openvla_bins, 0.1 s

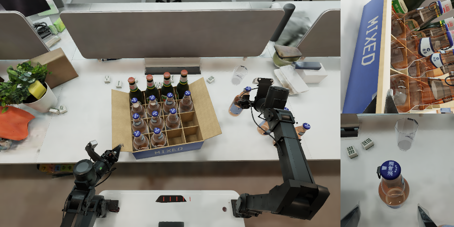R 370 -70 801, 3 -36 93, 100 3 -2, 62. L -222 148 767, 40 -55 73, 56 -48 -67, 4. Camera 896, 0 -48 -87

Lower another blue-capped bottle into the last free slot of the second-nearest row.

128 127 131 128 128 128 180 128 128 128 128 128 128 0
